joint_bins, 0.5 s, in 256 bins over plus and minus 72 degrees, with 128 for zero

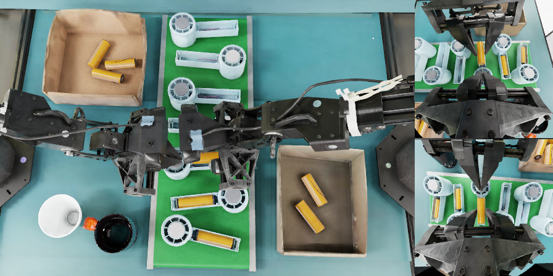R joints -2 8 21 6 37 -11, 1 -20 98, -4 42 -91, 100 8 -1, 20. L joints -2 -3 43 1 7 -2, -5 54 97, -1 -68 -74, -100 1 0, 0. Camera -156 -17 781, 27 1 -96, 2 -100 -1

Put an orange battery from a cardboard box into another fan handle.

128 128 128 128 128 129 0 128 128 128 130 128 126 1
